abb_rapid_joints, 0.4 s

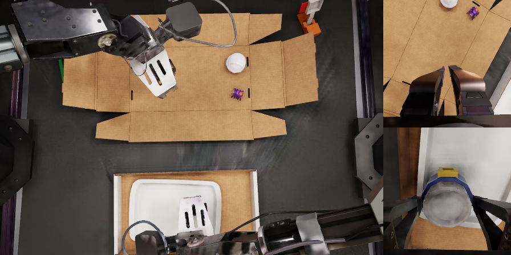R joints 19 33 -9 -1 64 12, -151 -7 40, -1 3 -100, 99 14 0, 60. L joints 25 9 13 -7 50 -2, 172 52 129, 1 -30 -95, -88 -45 14, 5. Camera -10 5 717, 12 0 -99, 0 -100 0
T_ROB_R: MoveAbsJ [18.5,33.3,-8.6,-1.3,64.5,11.6], vmax, fine, tool0;
T_ROB_R: g_MoveTo 60.1;
T_ROB_L: MoveAbsJ [24.9,9.3,12.7,-7.3,50.4,-2.3], vmax, fine, tool0;
T_ROB_L: g_MoveTo 4.6;

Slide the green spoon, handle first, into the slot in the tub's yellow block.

T_ROB_R: MoveAbsJ [18.5,34.3,-7.8,-1.3,64.1,11.5], vmax, fine, tool0;
T_ROB_R: g_MoveTo 19.0;
T_ROB_L: MoveAbsJ [30.4,2.0,21.1,-6.8,52.6,-9.4], vmax, fine, tool0;
T_ROB_L: g_MoveTo 9.2;
